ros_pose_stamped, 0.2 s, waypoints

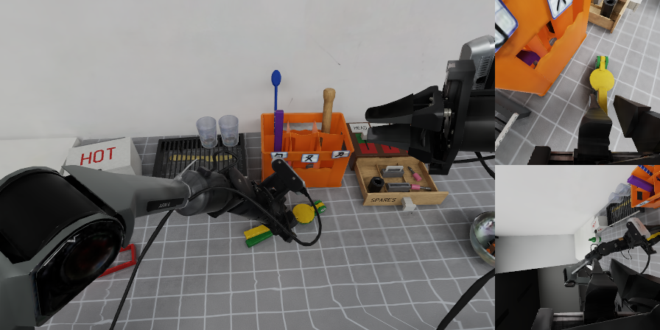R 279 -113 352, 32 91 -25, -8 -24 -97, 24. L 348 -32 41, 26 -51 -82, -89 -45 0, 32. Camera 11 35 589, 66 2 -75, 0 -100 -3
right_pose: {position: {x: 0.2792, y: -0.1135, z: 0.3522}, orientation: {x: -0.779, y: 0.132, z: -0.105, w: 0.604}}
right_gripper: {position: 0.0238}
left_pose: {position: {x: 0.3477, y: -0.0316, z: 0.0410}, orientation: {x: 0.813, y: -0.498, z: 0.259, w: 0.158}}
left_gripper: {position: 0.0322}

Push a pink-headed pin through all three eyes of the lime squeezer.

right_pose: {position: {x: 0.2792, y: -0.1135, z: 0.3524}, orientation: {x: -0.781, y: 0.132, z: -0.103, w: 0.602}}
right_gripper: {position: 0.0243}
left_pose: {position: {x: 0.3470, y: -0.0329, z: 0.0323}, orientation: {x: 0.814, y: -0.505, z: 0.244, w: 0.150}}
left_gripper: {position: 0.0326}
